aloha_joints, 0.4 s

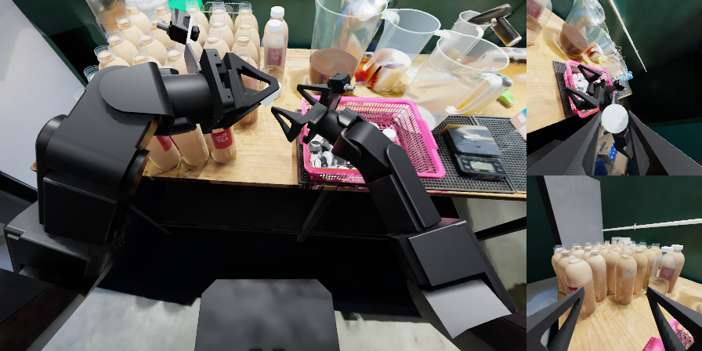R joints -16 15 19 -95 -29 28 15, 591 -35 193, 64 76 5, 77 -64 -1, 90. L joints 28 -20 -28 137 83 54 -49, 476 21 305, 48 -84 -26, -34 -45 82, 38. Torso joints 20. Base. Camera 218 23 508, 50 -1 -86, 0 -100 1
[0.490, -0.348, -0.488, 2.387, 1.451, 0.948, -0.862, 0.38, -0.287, 0.261, 0.327, -1.658, -0.505, 0.497, 0.260, 0.90, 0.020, 0.000, 0.000, 0.000]

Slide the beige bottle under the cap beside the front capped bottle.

[0.730, -0.469, -0.728, 2.332, 1.221, 0.957, -0.912, 0.26, -0.383, 0.193, 0.357, -1.503, -0.424, 0.456, 0.249, 0.92, 0.020, 0.000, 0.000, 0.000]
